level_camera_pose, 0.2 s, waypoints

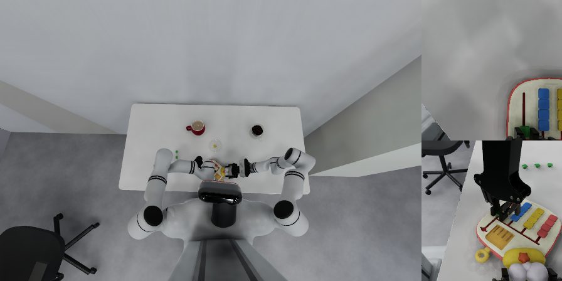R 103 1238 192, -70 71 0, 1 0 100, 52. L -10 1233 161, 3 100 1, 66 -3 75, 12. Camera 1264, 0 95 30, 100 0 0
R526810298430571500501500600052 L497808290503600501566497575012

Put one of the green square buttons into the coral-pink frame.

R526810298430571501501500600046 L494808293503600501566498575000
